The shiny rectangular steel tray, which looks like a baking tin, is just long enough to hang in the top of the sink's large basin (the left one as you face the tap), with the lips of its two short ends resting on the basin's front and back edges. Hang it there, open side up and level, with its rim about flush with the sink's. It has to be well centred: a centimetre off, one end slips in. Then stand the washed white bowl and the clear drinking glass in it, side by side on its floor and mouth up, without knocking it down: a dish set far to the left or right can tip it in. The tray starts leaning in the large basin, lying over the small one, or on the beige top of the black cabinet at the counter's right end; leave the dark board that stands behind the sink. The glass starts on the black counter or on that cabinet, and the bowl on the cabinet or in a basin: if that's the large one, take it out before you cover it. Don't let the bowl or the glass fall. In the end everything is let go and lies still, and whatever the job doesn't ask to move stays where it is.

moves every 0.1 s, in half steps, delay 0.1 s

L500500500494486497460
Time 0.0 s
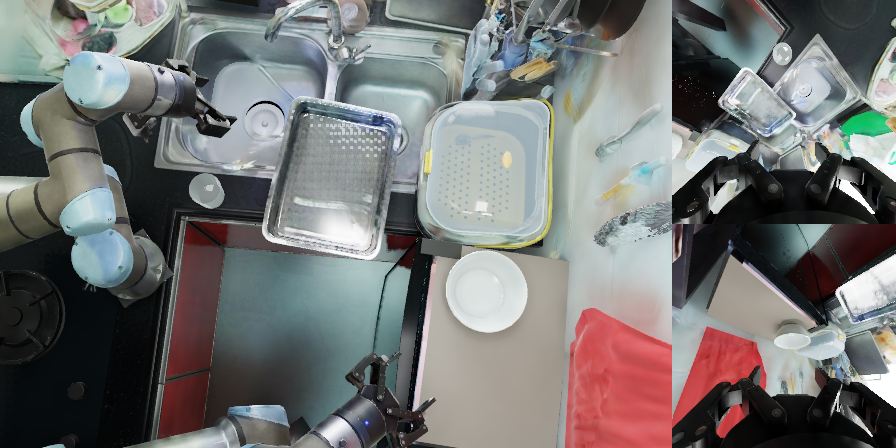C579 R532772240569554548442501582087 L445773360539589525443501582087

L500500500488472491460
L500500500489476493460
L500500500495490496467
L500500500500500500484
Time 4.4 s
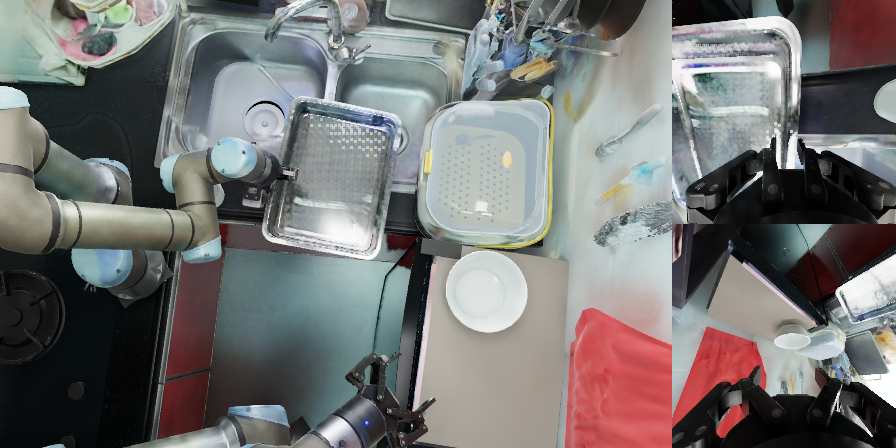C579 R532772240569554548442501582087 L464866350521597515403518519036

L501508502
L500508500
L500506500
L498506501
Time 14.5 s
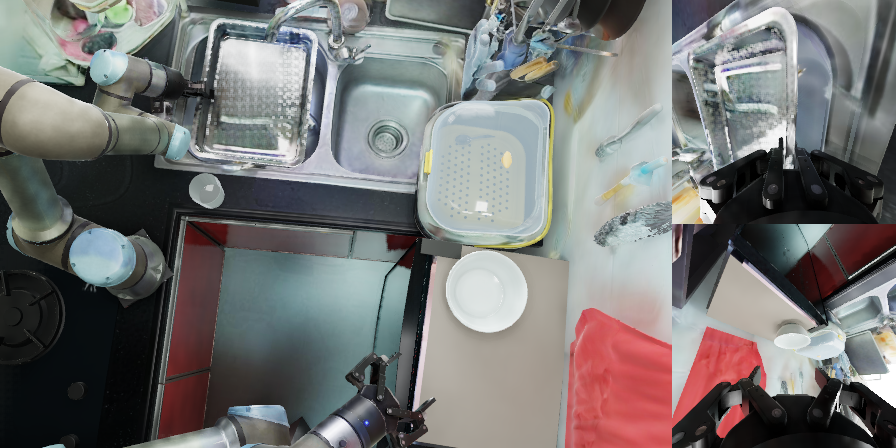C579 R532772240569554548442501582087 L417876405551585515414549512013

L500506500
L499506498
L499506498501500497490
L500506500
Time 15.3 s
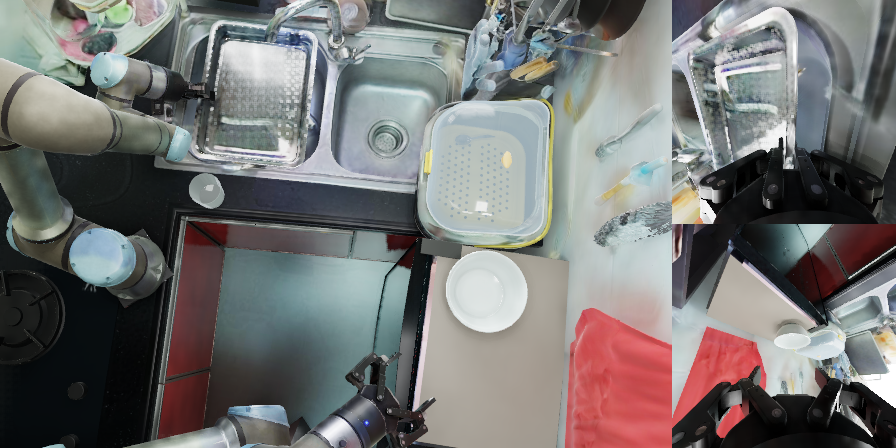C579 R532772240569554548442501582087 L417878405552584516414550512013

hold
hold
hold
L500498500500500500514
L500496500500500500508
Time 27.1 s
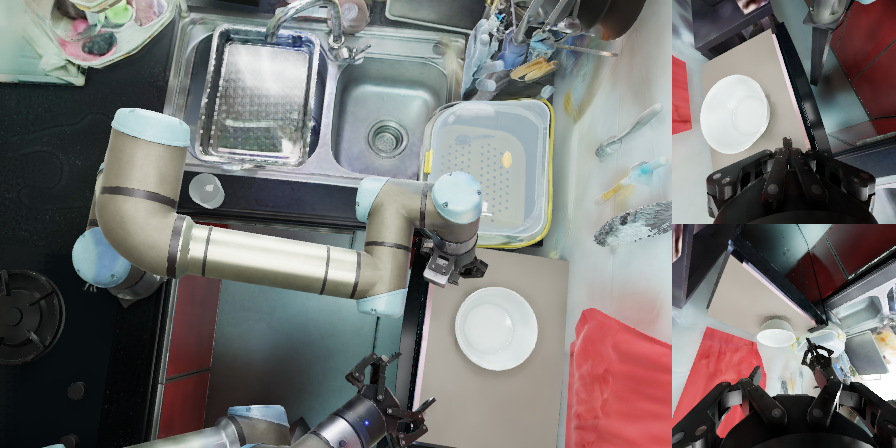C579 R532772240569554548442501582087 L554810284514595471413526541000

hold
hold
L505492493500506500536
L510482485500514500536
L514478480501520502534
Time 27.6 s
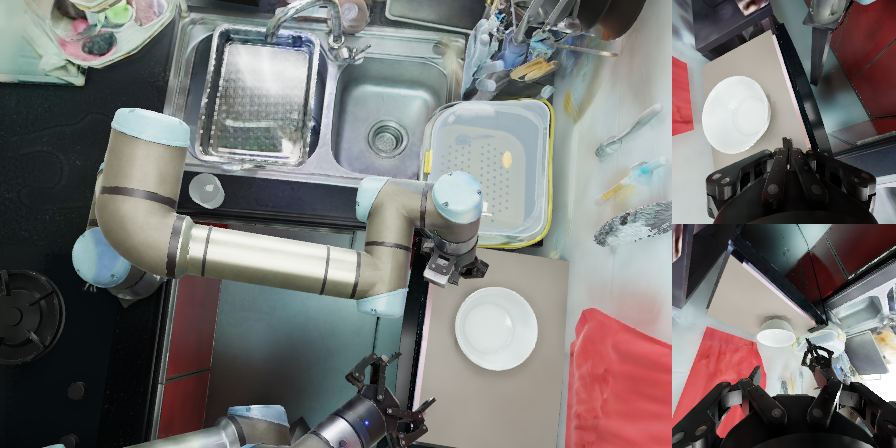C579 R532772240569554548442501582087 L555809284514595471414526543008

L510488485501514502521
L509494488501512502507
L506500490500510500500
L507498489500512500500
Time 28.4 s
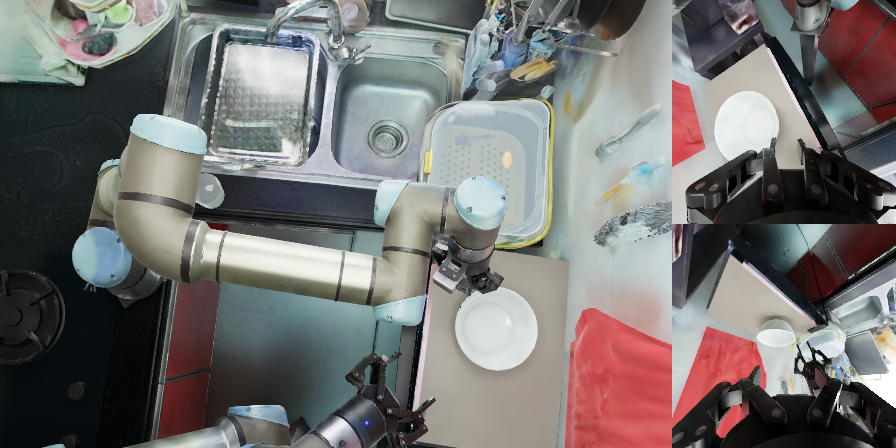C579 R532772240569554548442501582087 L558804279509595469421526556035

L501504495
L504504495
L504506495500504500500
L504504495500506500500
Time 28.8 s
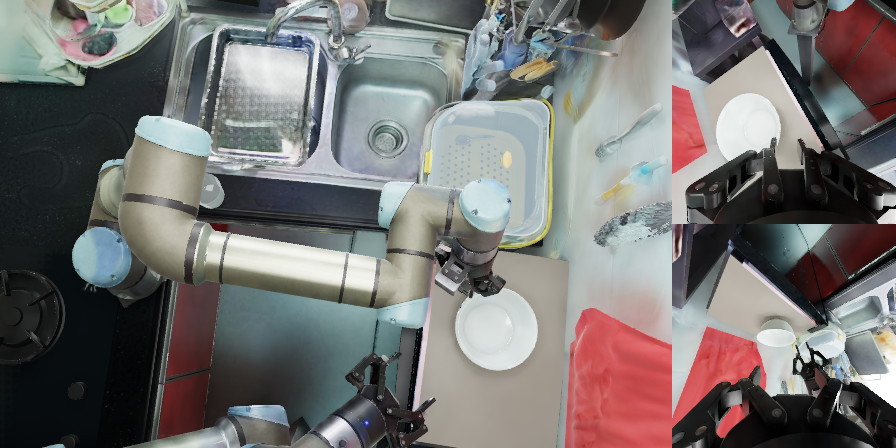C579 R532772240569554548442501582087 L559804278508595469423526559035

L503504494498506501500
L503504494499504503500
L503506494499504503500
L502504496500506500500
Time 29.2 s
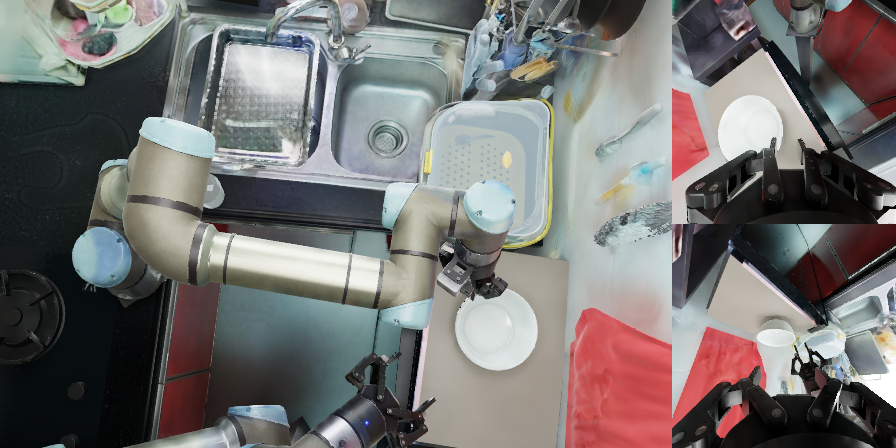C579 R532772240569554548442501582087 L559803277507595468425526561035

L502504496
L504504495500504500500
L503504494501504502500
L503506494
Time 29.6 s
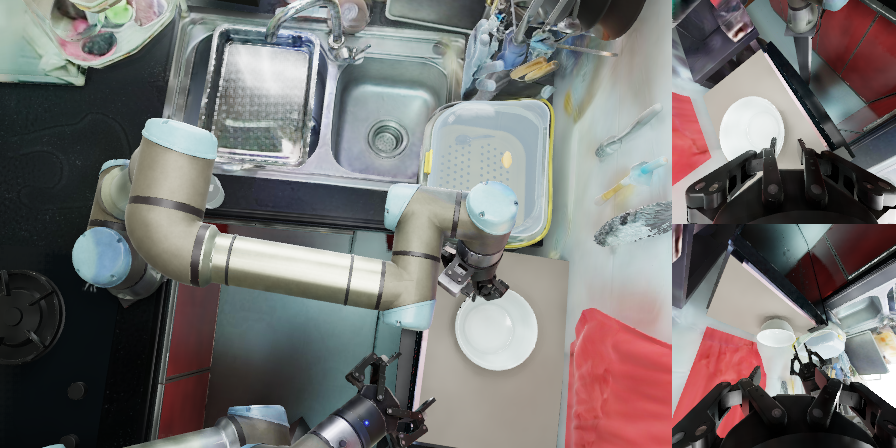C579 R532772240569554548442501582087 L560803277506595468427526563035

L502504496501506502500
L502504496
L502504496498506501500
L502506496
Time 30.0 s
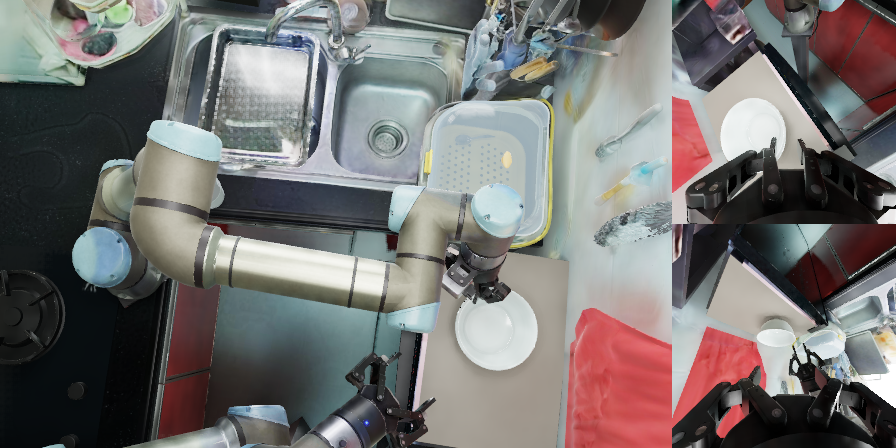C579 R532772240569554548442501582087 L560803276505595468429526565035

L502506499
L501506502
L499506503
L499506503
L499506503
L499506503
L499506503
L498506501
L500504500
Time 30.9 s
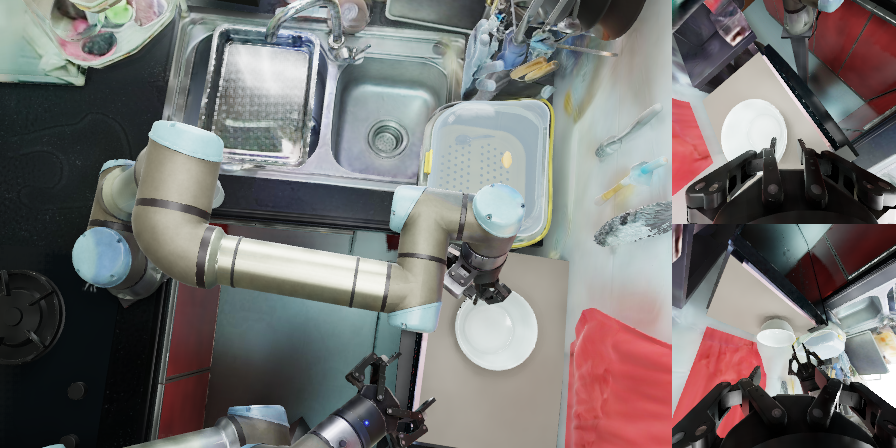C579 R532772240569554548442501582087 L561803275505595468429526566035

hold
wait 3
L501510497
L501518495
L502524492
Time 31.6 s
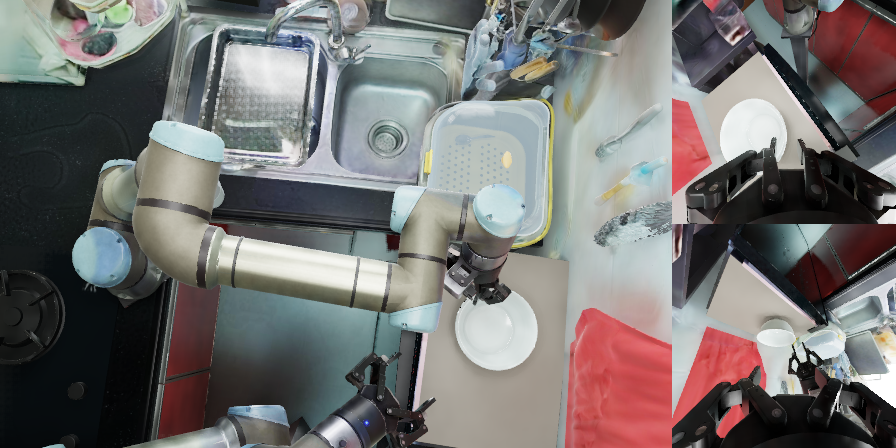C579 R532772240569554548442501582087 L561804275504595468429526566035

L501524490
L501522490
L499520491
L500516493
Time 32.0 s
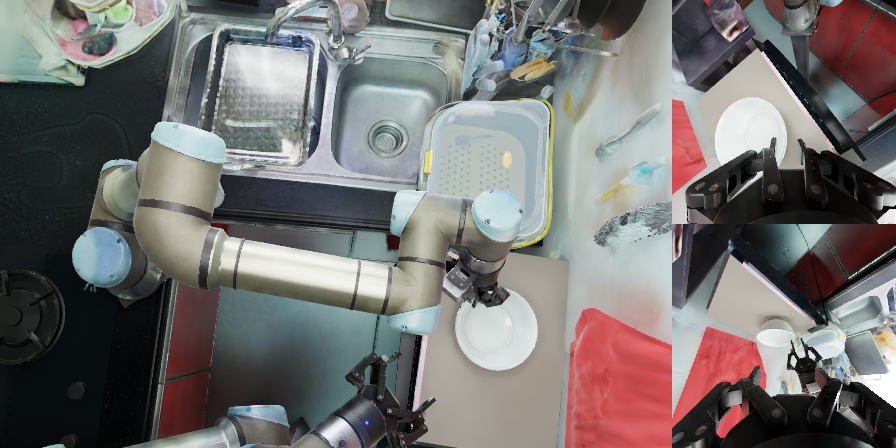C579 R532772240569554548442501582087 L561808274505594468429526566035

L499514494
L501514495
L499514494
L501512495
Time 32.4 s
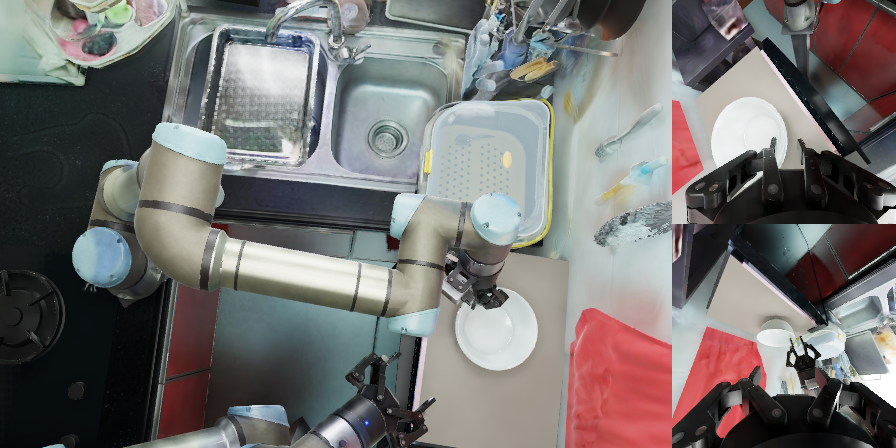C579 R532772240569554548442501582087 L561810273505594468429526566035

L499512494
L500510496
L500510496
L500508496
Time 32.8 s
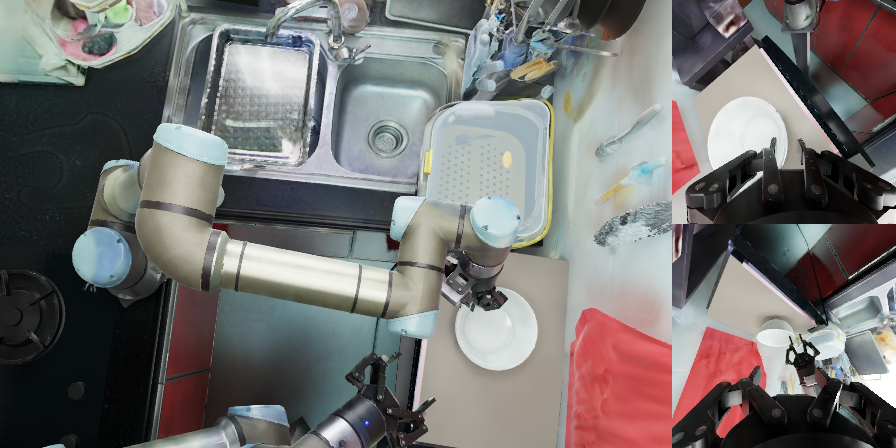C579 R532772240569554548442501582087 L561812273504594467429526566035

L500508496
L500508496
L501506497
L500508496
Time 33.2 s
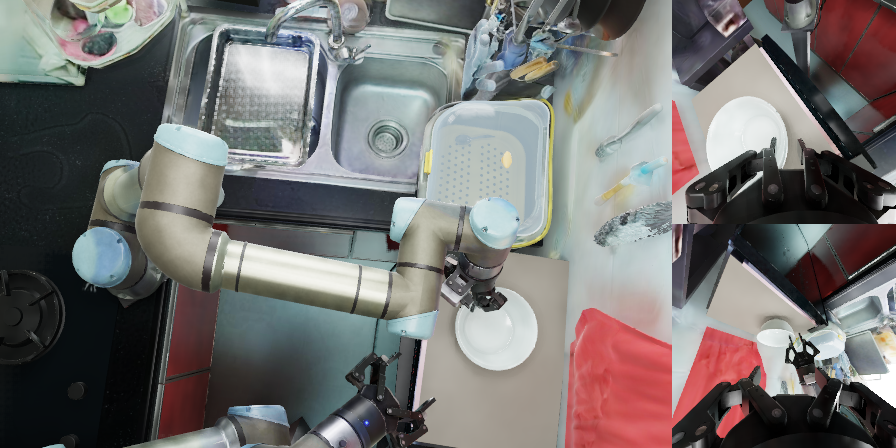C579 R532772240569554548442501582087 L561813272505594467429526566035

L498508497
L498508497
L501506497
L501506497
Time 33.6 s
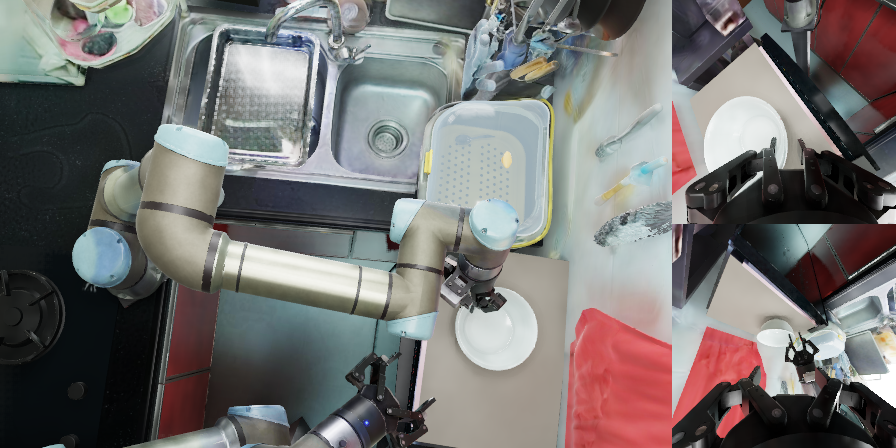C579 R532772240569554548442501582087 L561814272504594467429526566035

L500506496
L500506496
L500506496
L499504498
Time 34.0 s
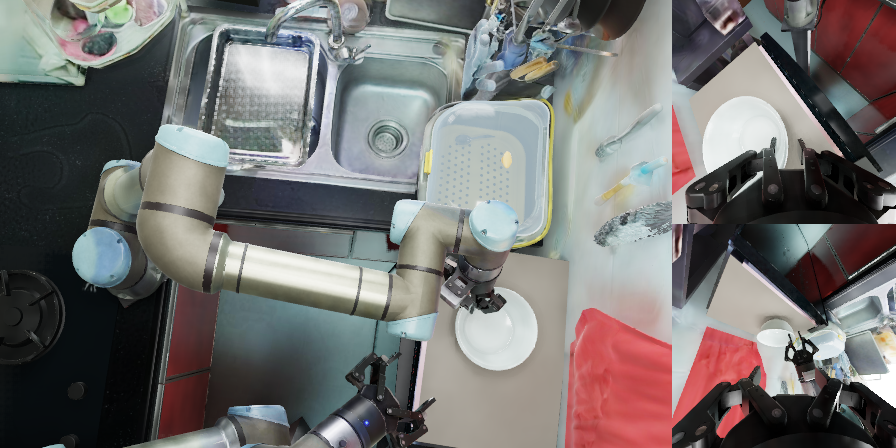C579 R532772240569554548442501582087 L561815272504594467429526566035

L499504498
hold
hold
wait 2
L500500500500500500464
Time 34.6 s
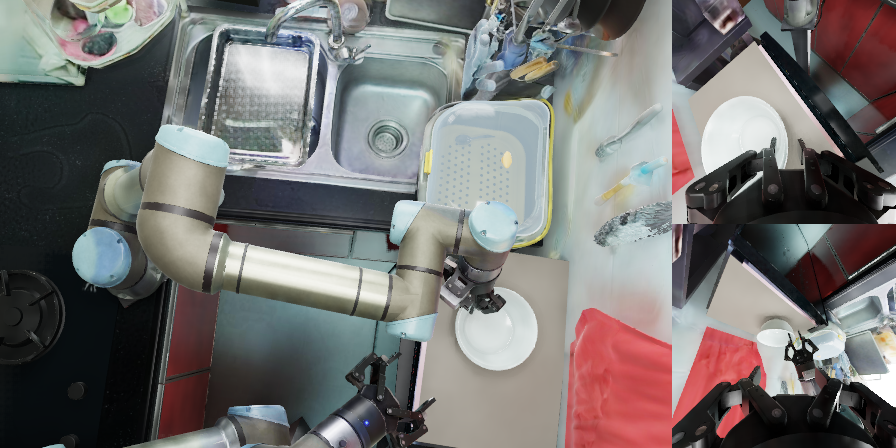C579 R532772240569554548442501582087 L561816271504594468429526566035

L500500500500500500464
L500500500500500500466
L500500500500500500483
L500500500500500500493
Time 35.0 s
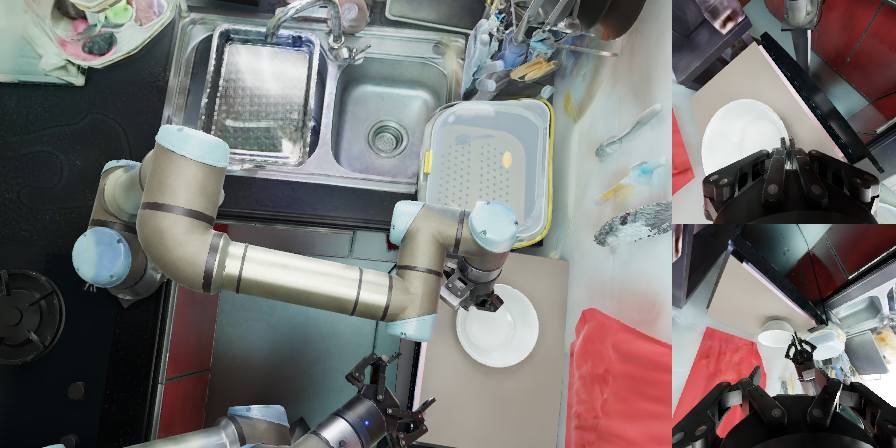C579 R532772240569554548442501582087 L561816271505594468429526566007

L500500500500500500493
L500500500500500500493
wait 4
L499488498
L499476498
L499466498
L501460497
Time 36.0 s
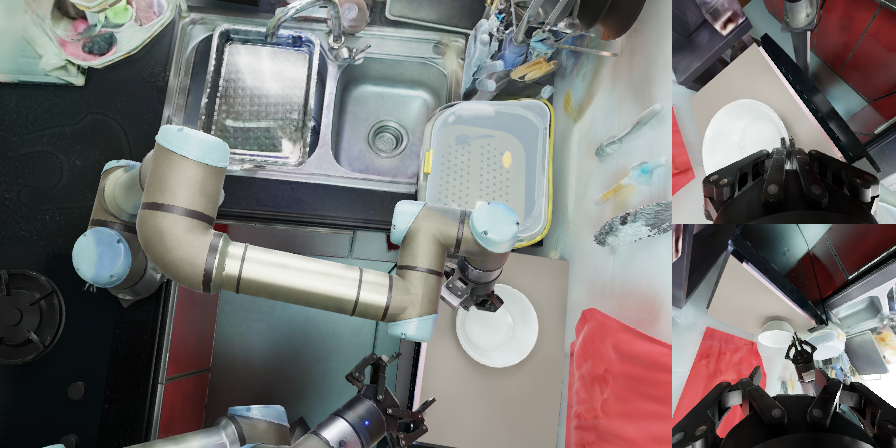C579 R532772240569554548442501582087 L561814271504595468429525566007

L501470497
L501482497
L500492500
L500492500
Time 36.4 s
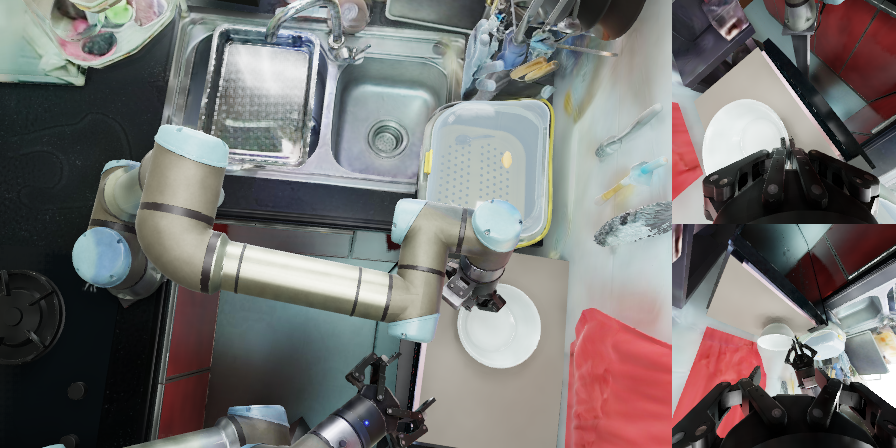C579 R532772240569554548442501582087 L561811271504595468429525566007

L500492500
L500492500
L502494499
hold
hold
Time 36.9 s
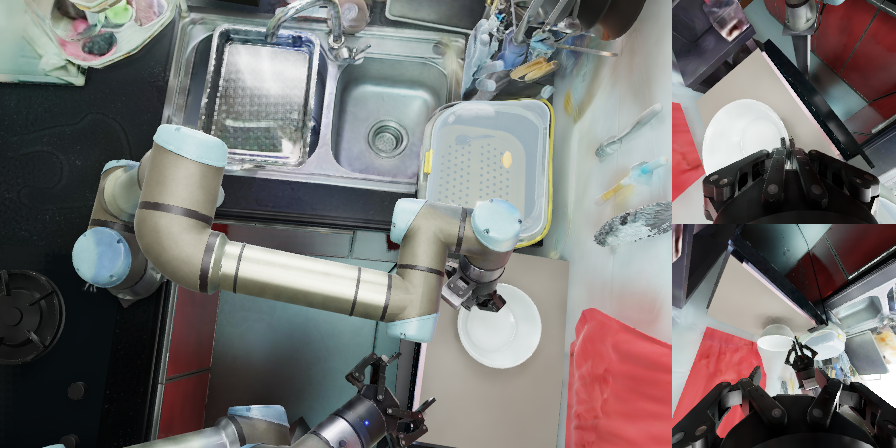C579 R532772240569554548442501582087 L561810271504595468429526566007

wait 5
L491496508502498499493
L468480528502494499493
L432460558500488500493
L395442586500482500493
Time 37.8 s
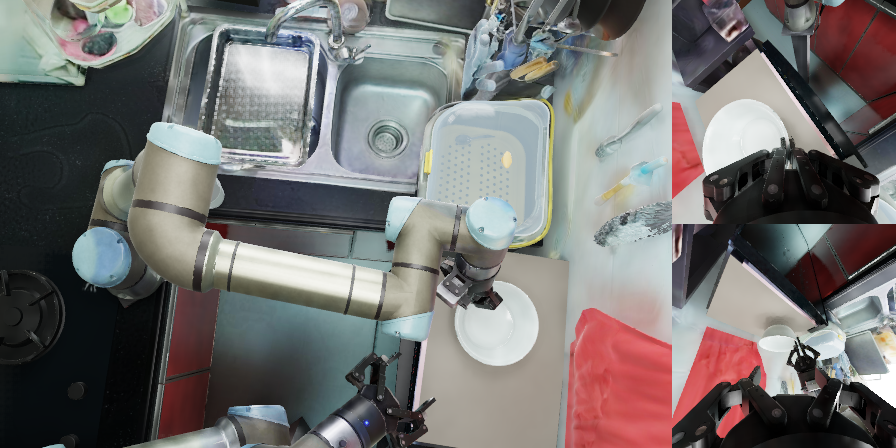C579 R532772240569554548442501582087 L558808274505595468428526564007

L361436603500478500493
L333440610500476500493
L315452611499474498493
L305470603499472498493
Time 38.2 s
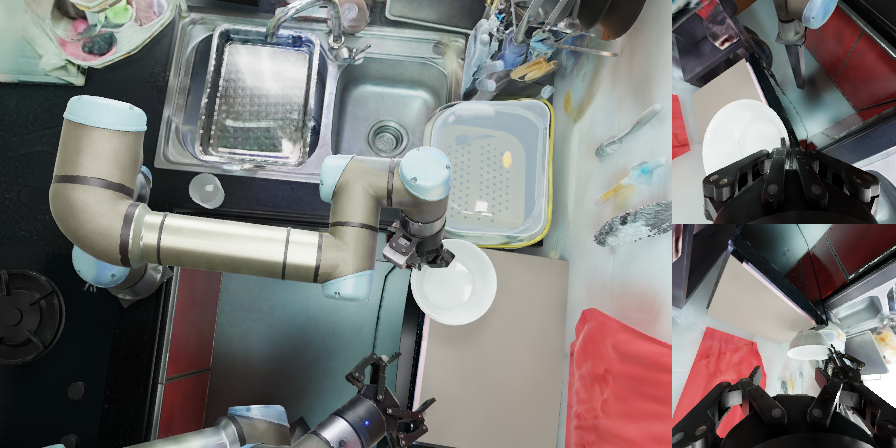C579 R532772240569554548442501582087 L532797292509595469420526554007

L304488589499472498493
L317504575500476500493
L342516558500480500493
L379520542500484500493
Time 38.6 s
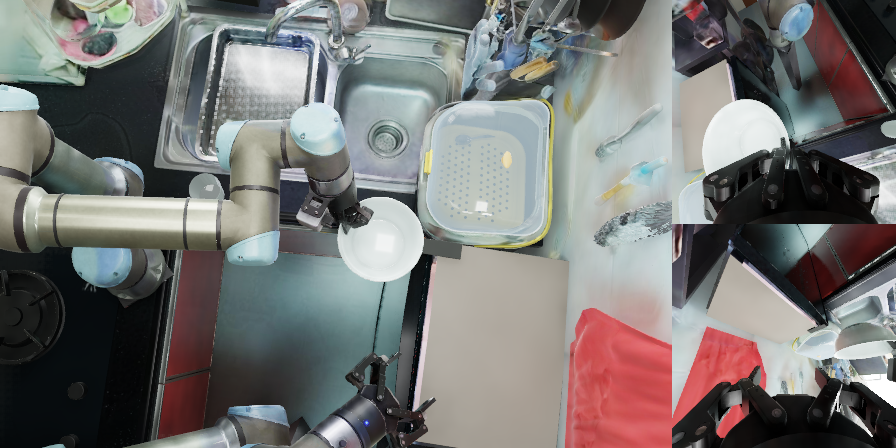C579 R532772240569554548442501582087 L498795307515594470412526540007

L424516525499488498493
L468508512
L493502504
hold
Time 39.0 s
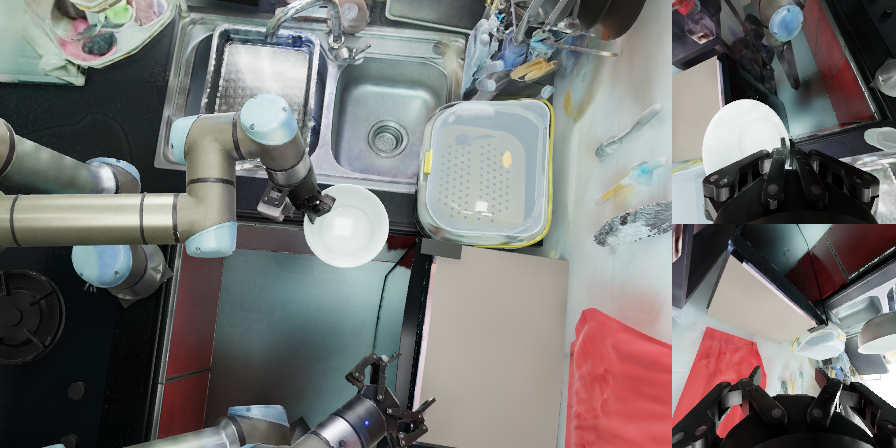C579 R532772240569554548442501582087 L485797311517594471410527535007

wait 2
L502508511500498500493
L510528541501490502493
L518558587501478502493
L518590635501464502493
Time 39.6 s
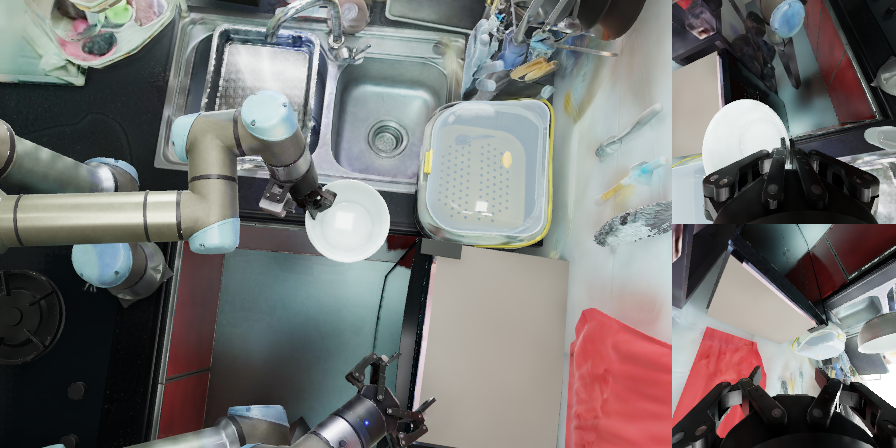C579 R532772240569554548442501582087 L486800316518594472409527531007

L506616674500456500493
L482636706500448500493
L451650724500444500493
L415658729501440502493
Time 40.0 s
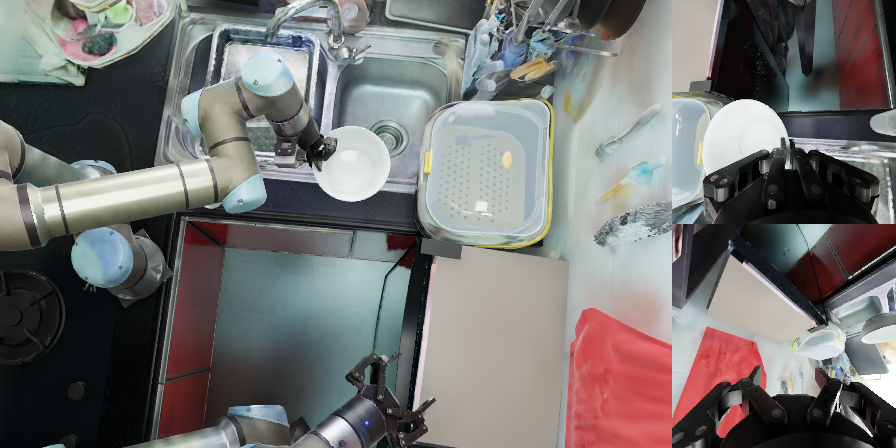C579 R532772240569554548442501582087 L486821348525594478404527504007

L381660718499440503493
L354654699499440503493
L339644669498444501493
L337626633500450500493
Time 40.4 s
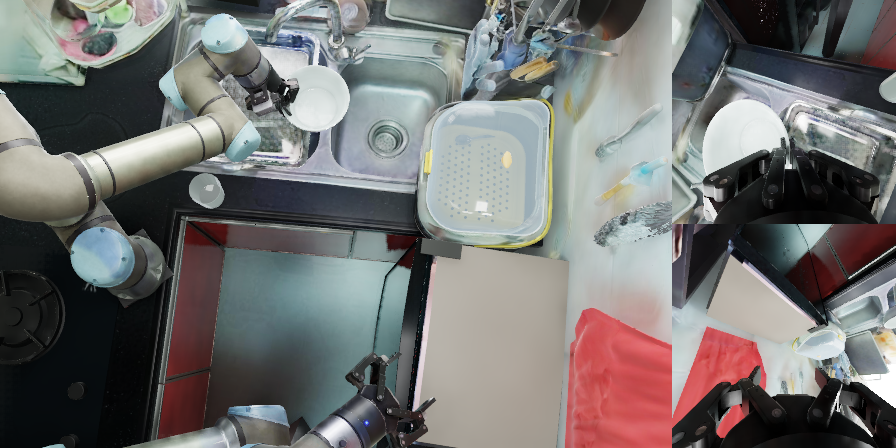C579 R532772240569554548442501582087 L464850387531594489409526468007

L349604598500458500493
L380578564500468500493
L424548537500480500493
L467522514500492500493
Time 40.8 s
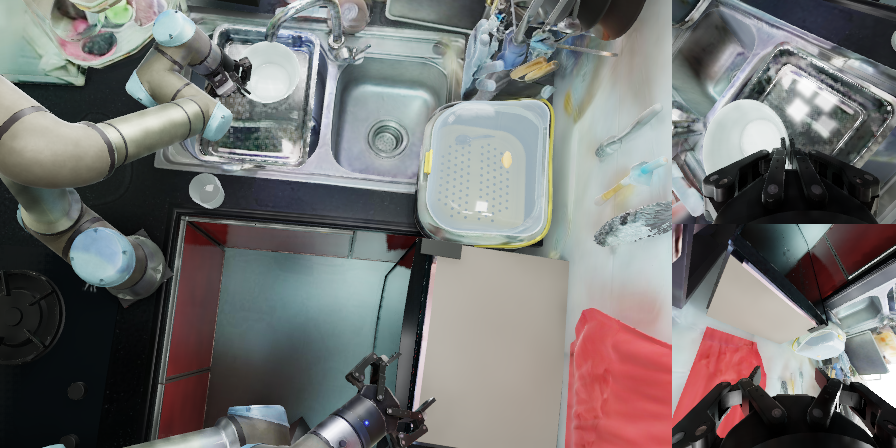C579 R532772240569554548442501582087 L439867404533594497420526446007

L490506503
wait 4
L500504500
L500506500
L500508500
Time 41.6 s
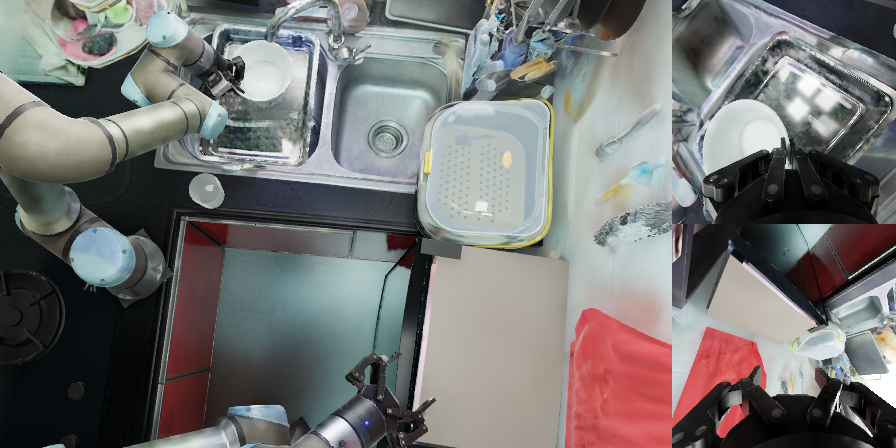C579 R532772240569554548442501582087 L436869405533594498421526445007

L500506500
L500506500
L500506500
L500506500
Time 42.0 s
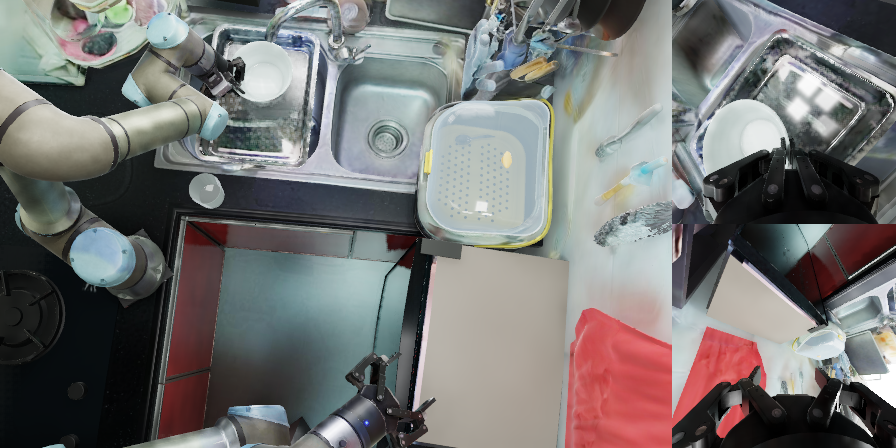C579 R532772240569554548442501582087 L436871405533594498421526445007

L500506500
L500506500
L500506500
L500506500
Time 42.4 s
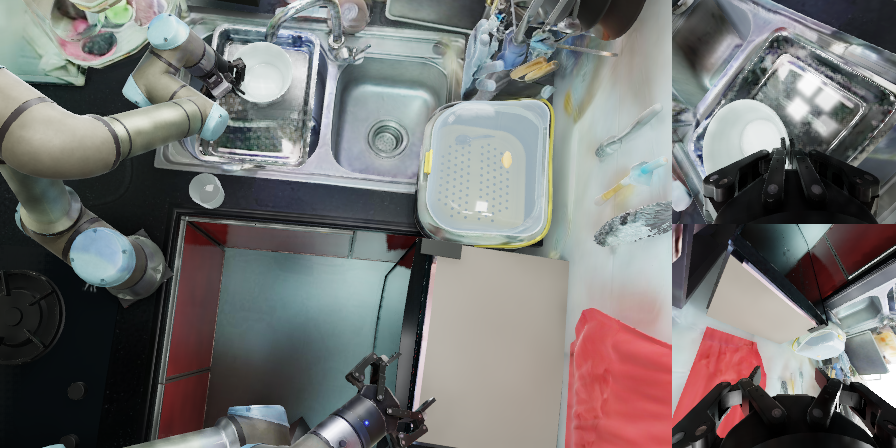C579 R532772240569554548442501582087 L436872405533594498421526445007

L500506500
L500506500
L500504500
hold
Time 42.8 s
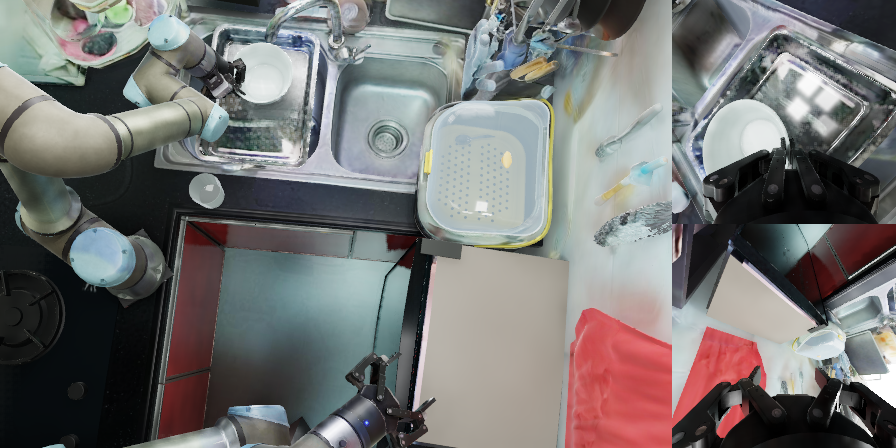C579 R532772240569554548442501582087 L436872405533594498421526445007

hold
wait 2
L500500500498500501529
L500498500498500501529
L496486500500500500529
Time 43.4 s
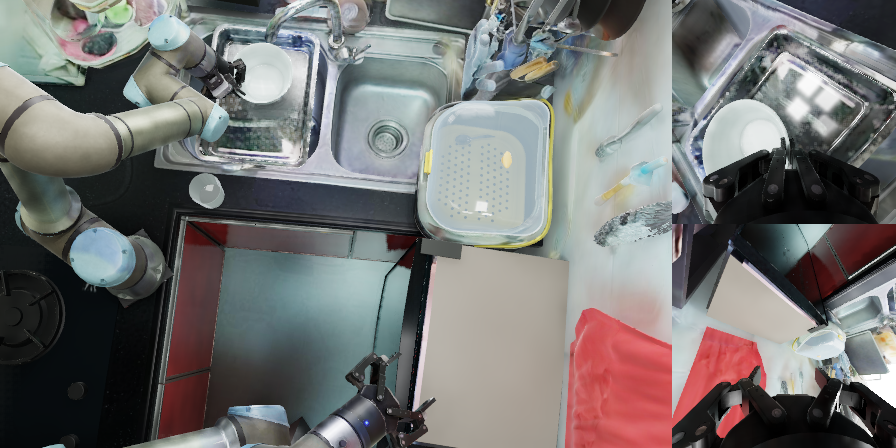C579 R532772240569554548442501582087 L436873405533594497421526445013

L492474502500500500516
L489466502
L492474502
L492474502
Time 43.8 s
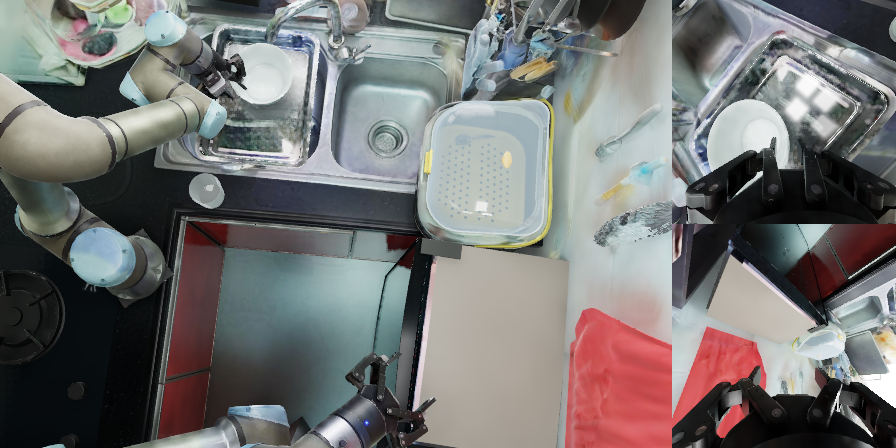C579 R532772240569554548442501582087 L435869405532595497421525444036

L492470502
L490464503
L495472503
L497484502
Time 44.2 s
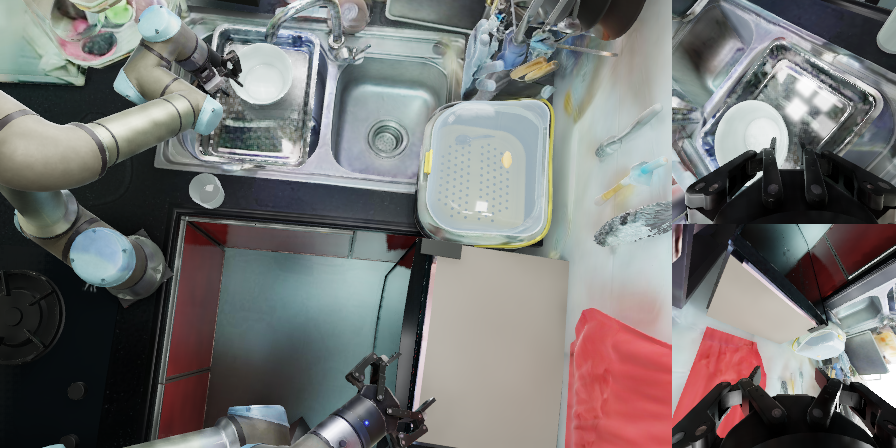C579 R532772240569554548442501582087 L433864405533595497421525444036

L500494500
hold
hold
hold
L497488502504508500540
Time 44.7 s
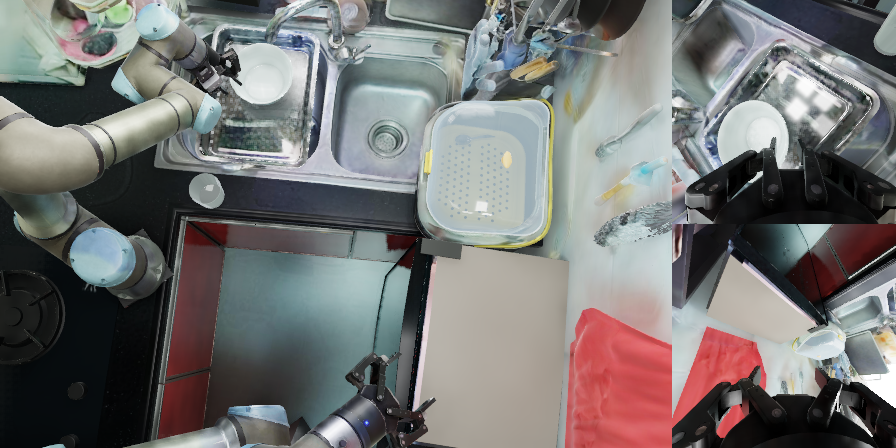C579 R532772240569554548442501582087 L433863405533594497421526445036

L492476502507518500540
L489468502509524499540
L492474502506518499537
L497488502504510500524
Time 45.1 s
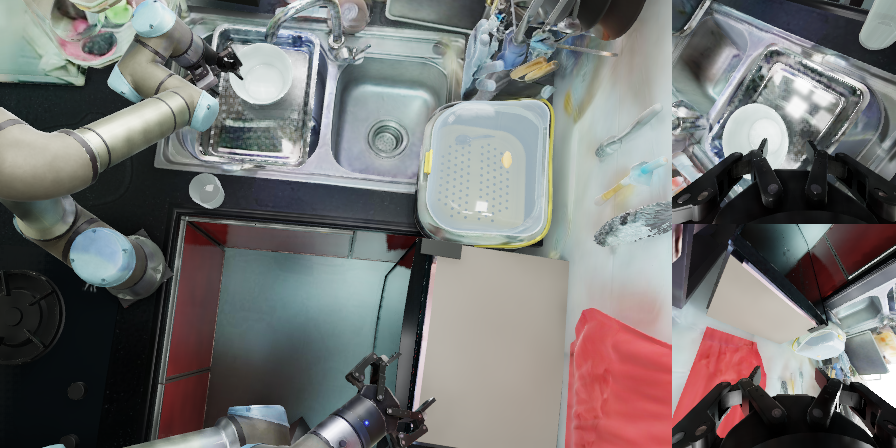C579 R532772240569554548442501582087 L432859405532595497416528454070

L499496503502502499510
hold
hold
hold
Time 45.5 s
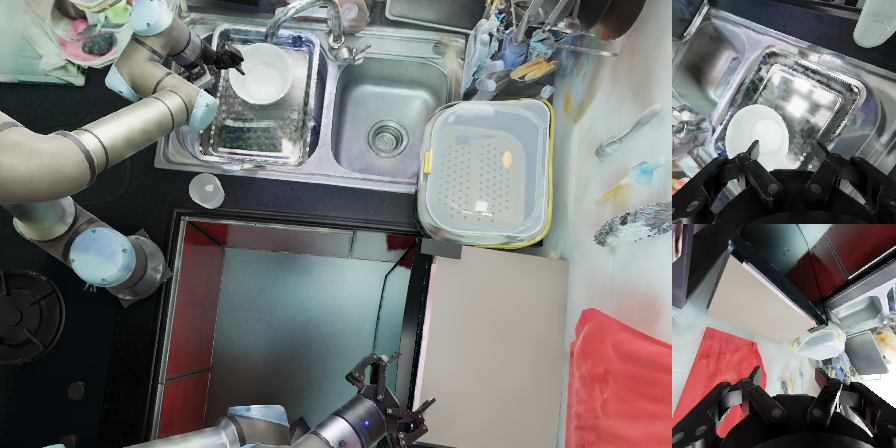C579 R532772240569554548442501582087 L431858406533594498415529456087

hold
L504496484499504503500
L515484441497516506500
L525470382491532512500
L523458328488546519500
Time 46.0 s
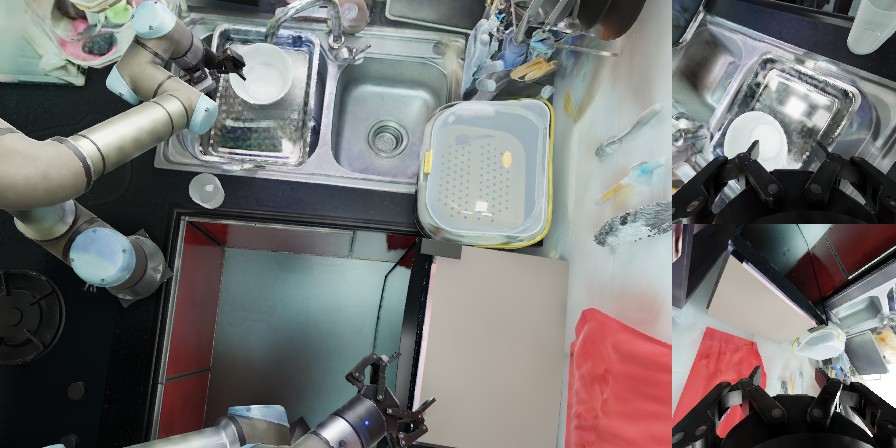C579 R532772240569554548442501582087 L433857399530595494412526461087

L505454296485556522500
L479458286486560524500
L454466300488560523500
L439476330490554522500
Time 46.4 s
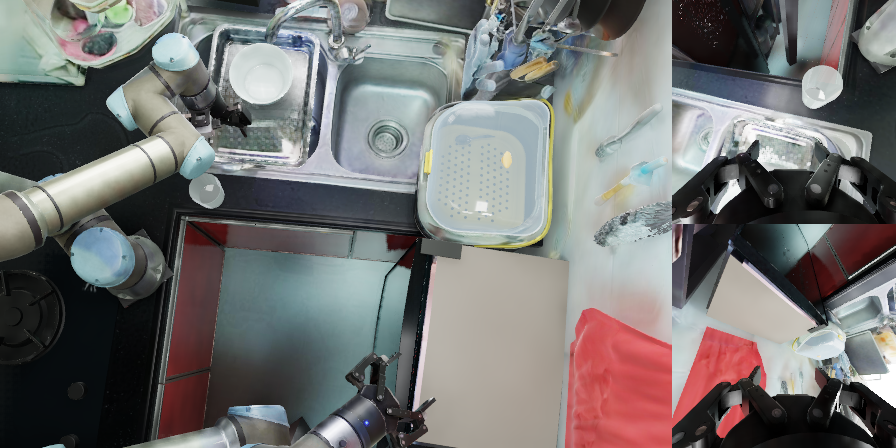C579 R532772240569554548442501582087 L432849363512597478401511492087

L438484372492544518500
L454492420495528512500
L477496465499514505500
L495500491
